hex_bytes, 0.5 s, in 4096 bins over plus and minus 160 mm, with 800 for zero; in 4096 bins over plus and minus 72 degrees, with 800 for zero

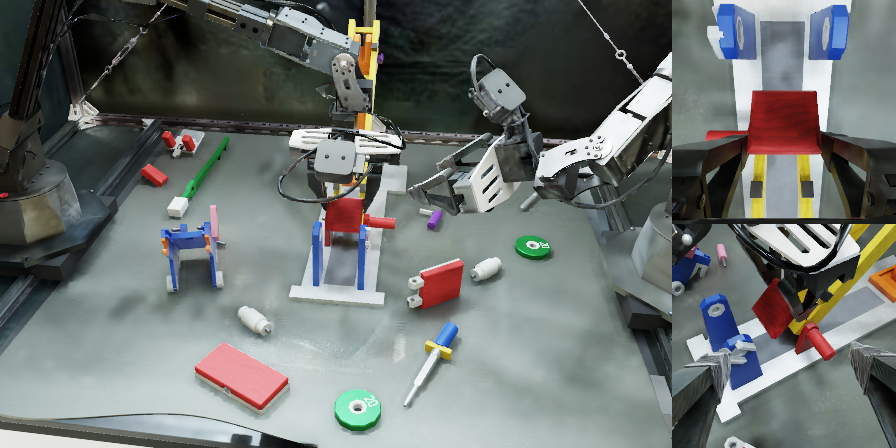R 120 412 710, -74 39 55, 59 -2 81, 66. L 14 501 791, -1 100 0, -99 -1 12, 51. Camera 587, 0 56 83, 100 0 0

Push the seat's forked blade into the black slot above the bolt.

8008008008008008000007D47FF829800800800D75
